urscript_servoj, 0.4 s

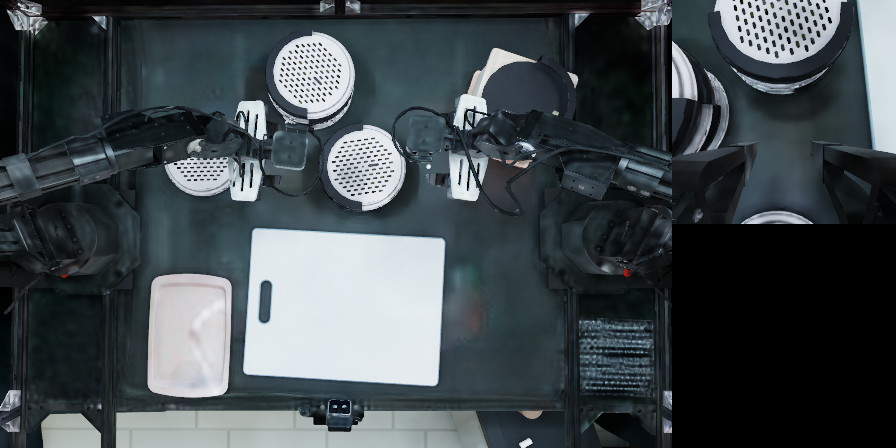R joints -28 -12 38 11 42 -28, 135 -156 111, 3 38 -93, -99 11 1, 51. L joints 26 0 32 -19 36 44, 133 101 87, -2 -44 -90, -100 8 -2, 45. Camera 2 -5 867, 3 1 -100, 0 -100 -1
servoj([-0.4959, -0.2079, 0.6682, 0.1963, 0.7355, -0.4891]) # right
rq_move(43) # right
servoj([0.4538, -0.0025, 0.5608, -0.3399, 0.6209, 0.7614]) # left
rq_move(67) # left

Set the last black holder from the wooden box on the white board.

servoj([-0.6179, -0.3284, 0.6017, 0.1339, 0.9241, -0.3957]) # right
rq_move(3) # right
servoj([0.5803, -0.1104, 0.7077, -0.4187, 0.6445, 0.9625]) # left
rq_move(47) # left
